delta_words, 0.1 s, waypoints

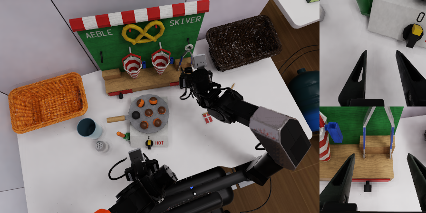R 120 697 348, -16 47 87, 98 0 17, 66. L -78 781 14, -26 73 63, 95 7 32, 37. Camera 845, 0 96 27, 100 0 0

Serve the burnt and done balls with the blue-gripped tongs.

R right 1 tipaway 0 close 1 L left 50 tipaway 14 ccw 16 tipleft 8 open 17
